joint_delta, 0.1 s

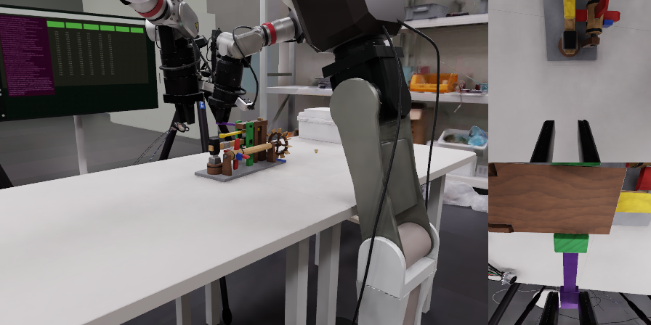R joints -81 -24 76 -71 126 -68 -27, 411 5 154, 22 3 -98, -14 99 0, 19. L joints -50 70 -56 -114 -115 -66 -62, 292 227 183, 2 -13 -99, -99 -12 0, 22. Camera -592 821 316, 72 -66 -24, -68 -74 0

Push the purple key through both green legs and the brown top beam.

R502496502489503496507488 L500500500500500500500499
